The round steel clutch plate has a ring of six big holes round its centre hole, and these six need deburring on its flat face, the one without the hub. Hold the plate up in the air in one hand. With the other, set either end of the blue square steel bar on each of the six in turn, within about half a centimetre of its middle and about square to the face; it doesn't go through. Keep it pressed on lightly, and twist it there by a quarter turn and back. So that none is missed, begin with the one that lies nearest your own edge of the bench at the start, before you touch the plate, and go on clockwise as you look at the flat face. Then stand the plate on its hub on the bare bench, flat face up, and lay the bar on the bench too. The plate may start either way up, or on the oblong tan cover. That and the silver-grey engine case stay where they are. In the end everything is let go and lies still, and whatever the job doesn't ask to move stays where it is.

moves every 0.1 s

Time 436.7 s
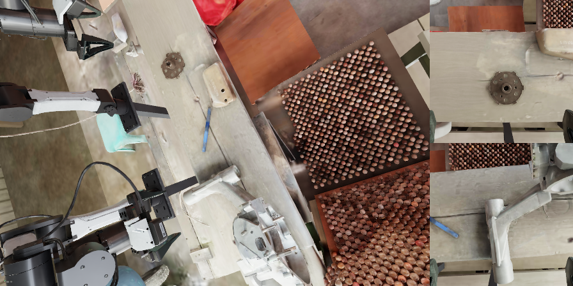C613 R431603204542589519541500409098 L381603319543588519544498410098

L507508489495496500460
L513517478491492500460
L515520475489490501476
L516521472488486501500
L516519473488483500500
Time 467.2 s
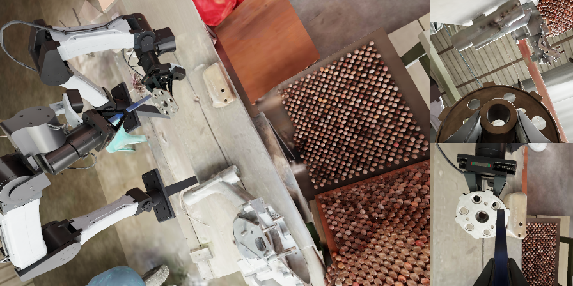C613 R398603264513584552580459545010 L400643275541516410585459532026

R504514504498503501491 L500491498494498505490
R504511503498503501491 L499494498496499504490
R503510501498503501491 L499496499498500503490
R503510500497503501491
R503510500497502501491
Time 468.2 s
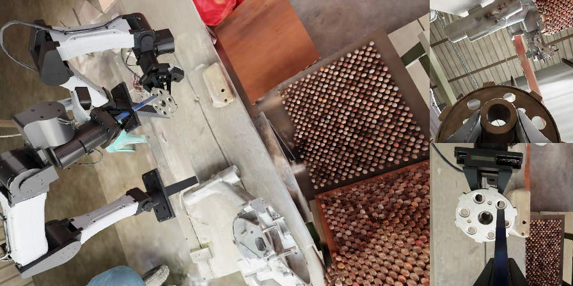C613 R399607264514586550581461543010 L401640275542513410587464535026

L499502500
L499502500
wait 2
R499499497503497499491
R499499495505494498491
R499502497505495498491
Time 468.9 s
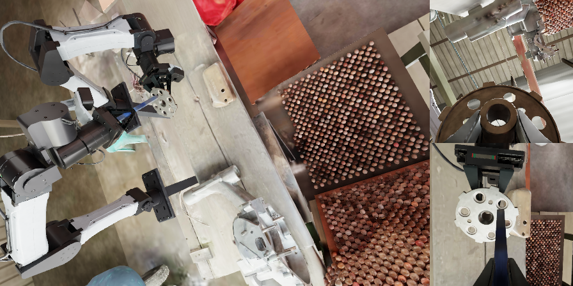C613 R399608264514585550581461544010 L401640275542513410587464535026

R498500501505496499491
R499497504504497500491
R499498506503498500491
R498501506502499501491
R498503506
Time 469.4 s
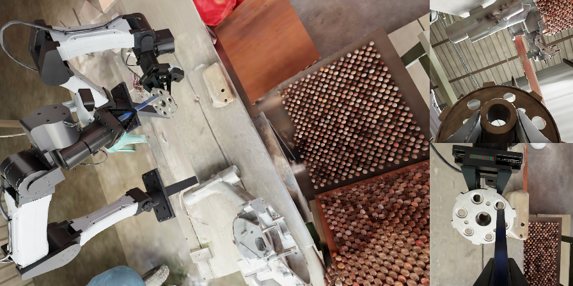C613 R400608265515584552580459544010 L400641275541514410587464534026

R500505505501501502491
R500507505
R499506504
R499504503
R498502502
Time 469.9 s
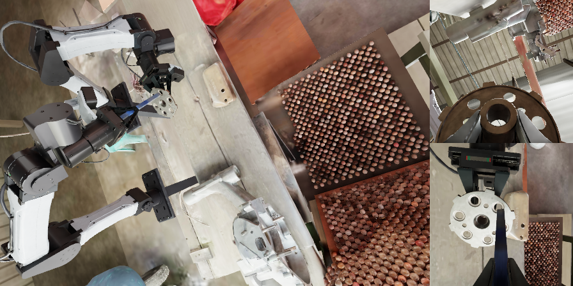C613 R400610266515584552581459542010 L400641275541514410587464534026

R498502502
R498502502
R498502501
R499502501
R499502501
hold
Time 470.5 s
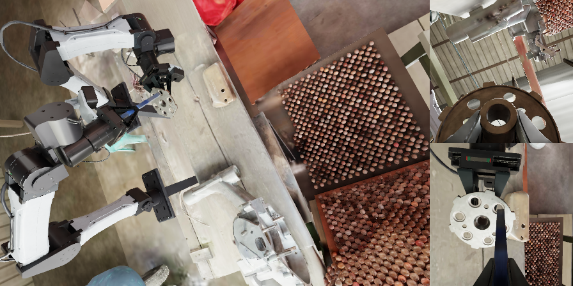C613 R400610266514584552581460542010 L400641275541514410587464534026

hold
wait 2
R499503502
R499505503
R499505503
R500504503
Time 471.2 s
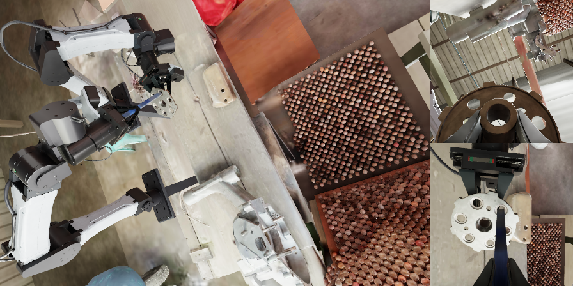C613 R400612267513584552581460543010 L400641275541514410587464534026

R501503503
R501502502
R501501502
L500498500
L500498500
L500498500
R501500502 L500498499
R501500502
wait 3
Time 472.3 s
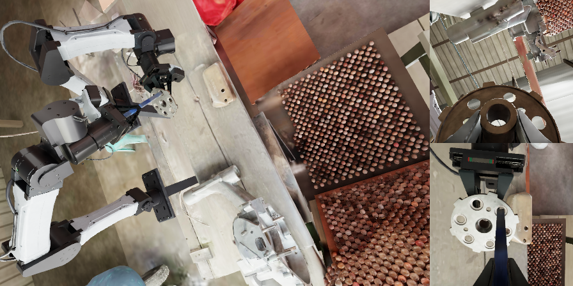C613 R400612267513584552581461543010 L400641275541514410587464534026

hold
hold
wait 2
R501499501
R501499502504520513491
R501499502507540526491
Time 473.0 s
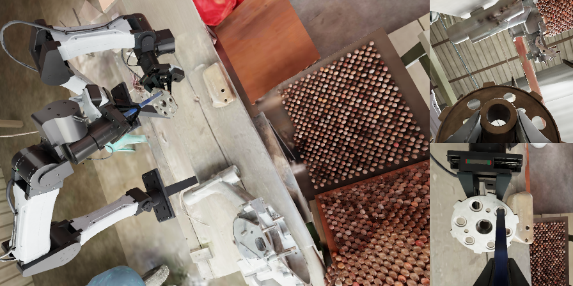C613 R400612267513584553586464535010 L400641275541514410587465535026

R501499501510556536491
R501499500512564542491 L500498500
R501499499512568545491 L500498500
R501500498512570546491 L500498500
R501500498512571547491 L500498499
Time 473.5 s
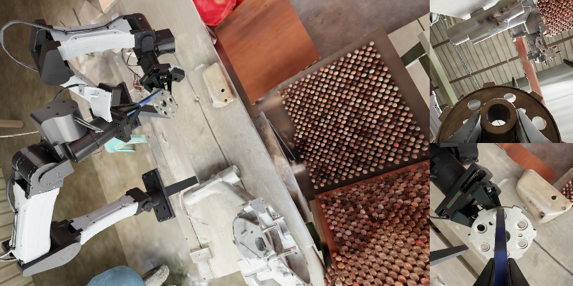C613 R399612268514583554591511461010 L400642275541514410587464534026

R500501497512572548491 L500498500
R500501496509556538491 L500497500
R499501496505539527491 L500497500
R499502496498503503491 L501497500
R499502496493473483491 L501498500
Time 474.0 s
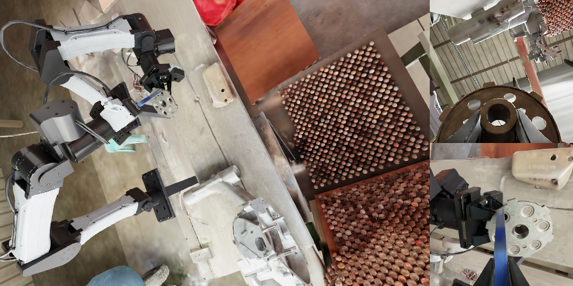C613 R399612268515582555555540426010 L400642275541514410587464534026

R499502496488451468491 L501498500
R500502496486439459491 L501498500
R500503495485433455491 L501498500
R500503495484430453491 L501498500
R500503495484428452491
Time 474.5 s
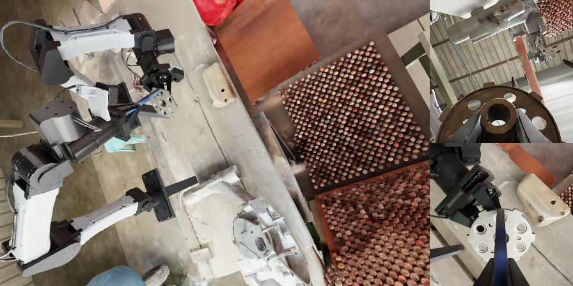C613 R399612268514582555598496481010 L400641275541514410587465535026

R500503495484428451491
R500503495486440460491
R500504495488453468491
R499496490491470480491
R498489485493482488491
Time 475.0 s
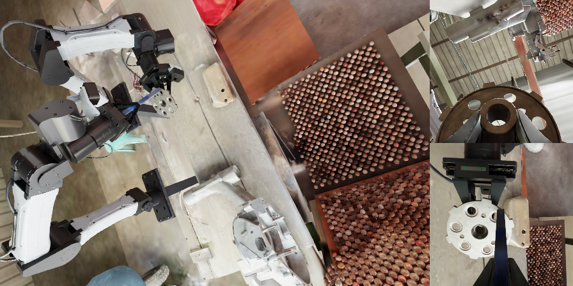C613 R400611269514582555582459541010 L400641275542514410587464535026

R500488481496493496491
R501488477497501501491
R505493472498501501491 L501504502
R509495468499499500491 L501505503
R506494472 L501505503
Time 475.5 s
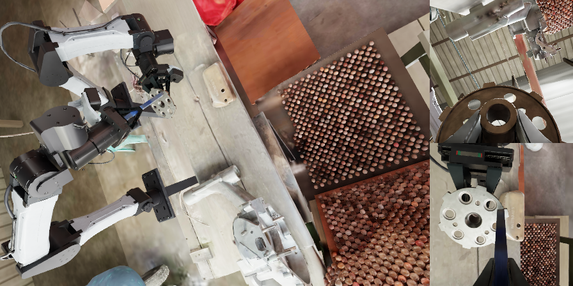C613 R404610265515582555581458542010 L400640274541513410587464534026

R502496474499496499491 L501505502
R499498477499495500491 L501505502
R497499480498495500491 L501505502
R496501485498497501491 L500504501
R493501491498498501491 L500504501
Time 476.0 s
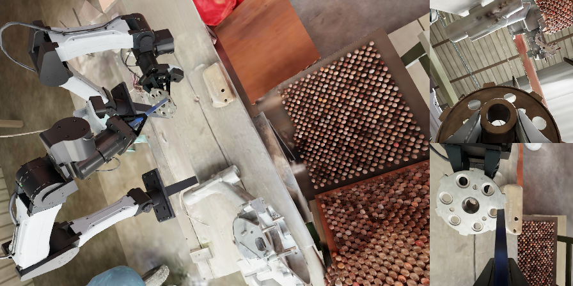C613 R406610261515582555579457543010 L400640274541513410586463534026

R493501492 L500504500
R494502494498500502491 L500504500
R496502495 L500503500
R497504496498502502491 L499502500
R496505497498502503491
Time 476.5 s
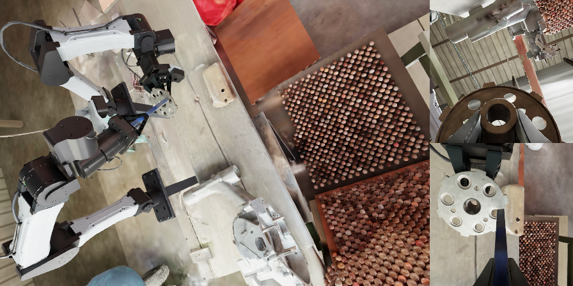C613 R406612262514582555580458543010 L400641274541513410586463534026

R497505497497503503491
R498504495497502502491
R498503493497502502491
R498501492498502501491
R498501491497502501491
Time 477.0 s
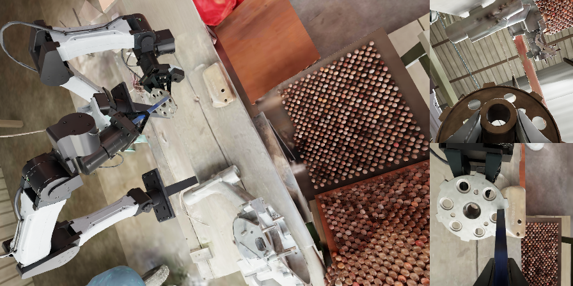C613 R406613263513583555581459542010 L400641274541513410587463534026

R497501491497501501491
R497500491497501501491
R497500491
R497500492
R498498493
R499497495
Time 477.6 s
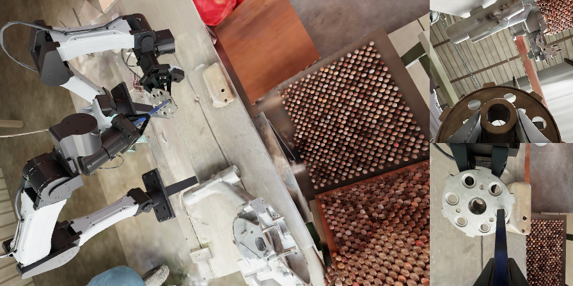C613 R405614261512585552581462543010 L400641274541514410587463534026

R500496497
R500495499
R500494501
R500495501
R501496501
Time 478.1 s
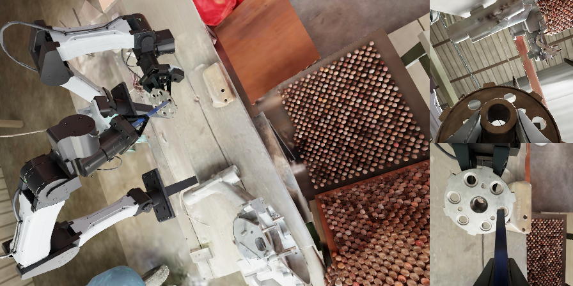C613 R405613261513584552581461543010 L400641274541514410587464534026

R501498501
hold
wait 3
R500492494501498498491
R499485487502495497491
R499489490502496497491
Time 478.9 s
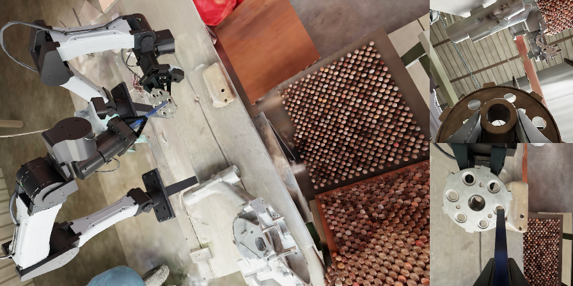C613 R406611259514583553580459543010 L400641274541514410587464534026

R499496495501497499491
R497504501
R498510505498499503491
R498512507498499504491
R499514508498500504491
R500514508498501504491
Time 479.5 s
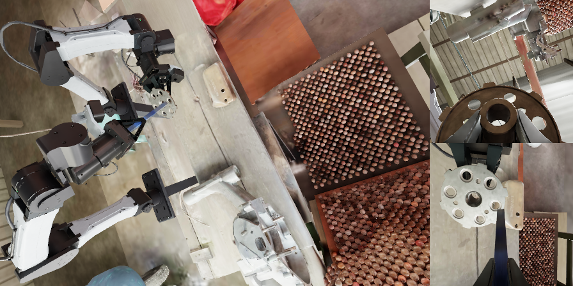C613 R406609259515583554580457543010 L400641274541514410587464534026

R500514508498501504491
R500513507499501503491
R501512506
R501511506
R501512505
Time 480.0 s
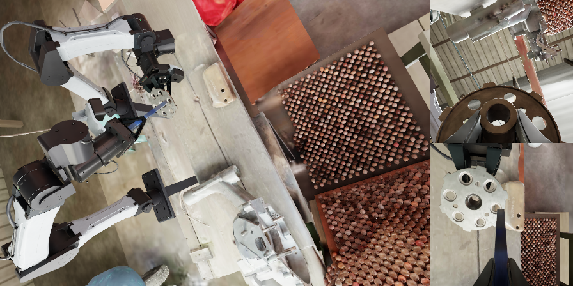C613 R406610260515583554581458542010 L400641274541514410587464534026

R501512504
R501511504
R500507503
R500503502
hold
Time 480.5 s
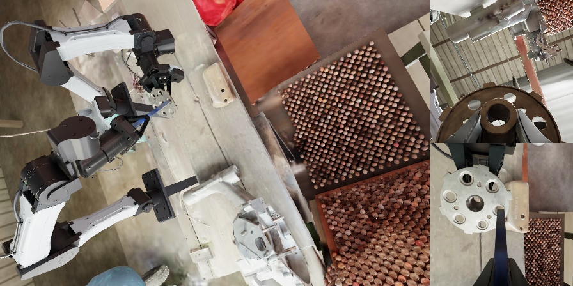C613 R406613261514584553581460542010 L400641274541514410587464534026

hold
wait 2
R499502500
R499505501
R500506502
R500504503
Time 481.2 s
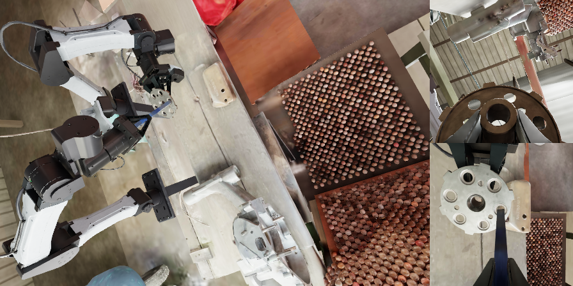C613 R406615261513584552582461542010 L400641274541514410587464534026

R500501503504519512491
R500501502507539525491
R500501502510555536491
R500501501512564542491
R501501501512568545491
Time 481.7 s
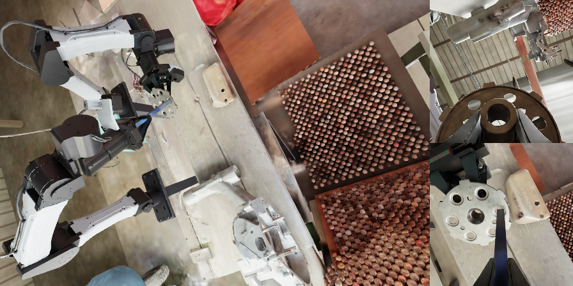C613 R406615261513584553599484501010 L400641275541514410587464534026

R501501501513570546491
R501502501513571547491
R501502500513572547491
R501501500510555536491
R500502500507539526491
